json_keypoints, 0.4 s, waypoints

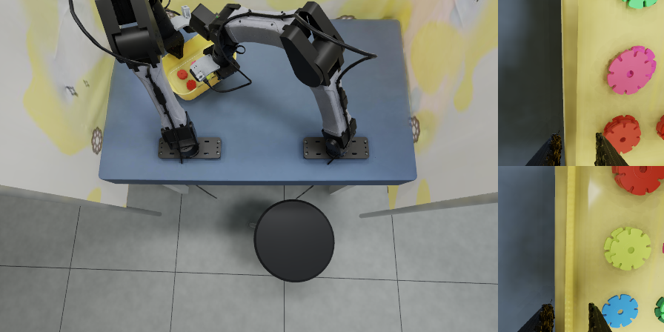R 237 140 51, 2 24 -97, 77 61 17, 24. L 318 280 49, -15 -14 -98, -78 -60 20, 23. Camera -252 3 852, 22 4 -97, 1 -100 -4
{"right": {"points": [234.9, 110.6, 167.6, 220.5, 126.7, 47.6, 254.2, 153.3, 55.0]}, "left": {"points": [335.3, 297.9, 166.4, 301.1, 267.7, 53.3, 334.5, 293.3, 44.6]}}

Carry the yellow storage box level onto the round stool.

{"right": {"points": [231.9, 111.2, 162.0, 221.8, 132.2, 43.5, 243.6, 149.1, 47.9]}, "left": {"points": [340.6, 293.3, 163.9, 315.3, 268.1, 48.4, 337.2, 285.1, 43.4]}}
